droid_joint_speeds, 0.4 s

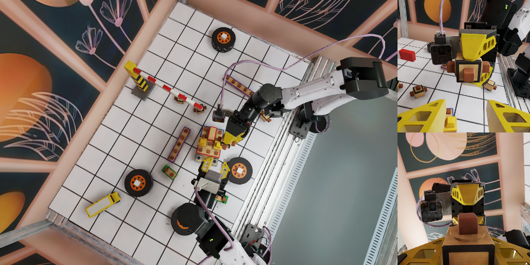R joints 30 87 34 62 -50 107, 265 -3 251, 17 98 9, -16 12 -98, 31. L joints -16 74 44 10 67 10, 263 70 257, 9 -99 -14, -98 -11 14, 31. Camera 302 123 924, 8 -16 -98, -89 -46 0

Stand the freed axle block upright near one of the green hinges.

[0.00, 0.00, 0.00, 0.00, 0.00, 0.00, 0.80, -0.26, 0.10, 0.00, 0.35, -0.30, -0.26, 0.65]
